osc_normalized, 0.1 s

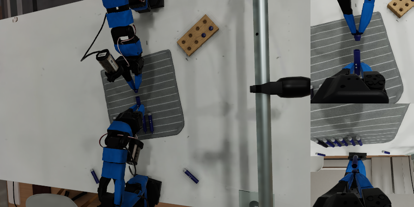R -17 -32 117, -3 86 -50, -100 -3 0, 5. L -12 32 86, -1 -49 -87, -100 1 0, 11. Camera -263 -25 665, 34 7 -94, -94 -1 -34

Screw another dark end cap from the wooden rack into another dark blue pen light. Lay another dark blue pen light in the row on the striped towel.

[0.002, -0.003, 0.001, 0.000, 0.000, 0.000, 1.00, -0.002, 0.000, -0.003, 0.000, 0.000, 0.000, 1.00]
